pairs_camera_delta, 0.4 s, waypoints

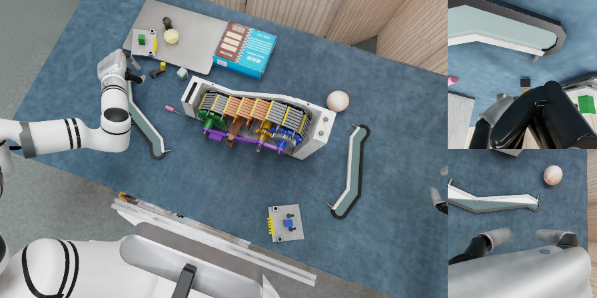R 447 69 535, -24 -32 92, 31 -92 -25, 31, tips 3 97 123, -7 125 146, -14 81 85, -30 80 74, -46 82 66. L -251 -231 778, 57 -13 81, -48 -85 21, 26, tips 8 97 121, 27 120 144, 22 86 74, 40 82 70, 57 84 62. Camera 751, 1 -25 -97

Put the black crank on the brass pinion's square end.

R: position x=+0 y=+0 z=+0 grip=+3 thumb thumb_x=+0 thumb_y=+0 thumb_z=-1 index index_x=+0 index_y=+0 index_z=+0 little little_x=+0 little_y=+0 little_z=+0 | L: position x=+22 y=-8 z=+45 rotation rx=+0.6 ry=+0.5 rz=-4.1 grip=+6 thumb thumb_x=+0 thumb_y=+0 thumb_z=+0 index index_x=+0 index_y=-1 index_z=+0 little little_x=+0 little_y=+0 little_z=+0
